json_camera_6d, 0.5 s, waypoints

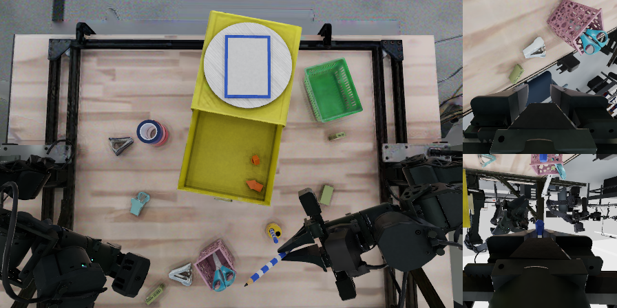R 99 180 460, -90 38 23, 38 92 -6, 9. L -199 242 523, 43 55 71, 84 4 -54, 30. Camera 699, 2 -8 -100
{"right": {"position": [0.099, 0.180, 0.460], "rotation": [0.232, -0.032, 0.972, 0.379, 0.924, -0.060], "gripper": 0.009}, "left": {"position": [-0.199, 0.242, 0.523], "rotation": [0.329, -0.831, 0.448, 0.842, 0.043, -0.538], "gripper": 0.030}}

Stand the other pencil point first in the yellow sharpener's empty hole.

{"right": {"position": [0.099, 0.181, 0.460], "rotation": [-0.130, -0.727, 0.674, 0.412, 0.579, 0.704], "gripper": 0.000}, "left": {"position": [-0.199, 0.242, 0.523], "rotation": [0.329, -0.831, 0.449, 0.842, 0.043, -0.538], "gripper": 0.030}}
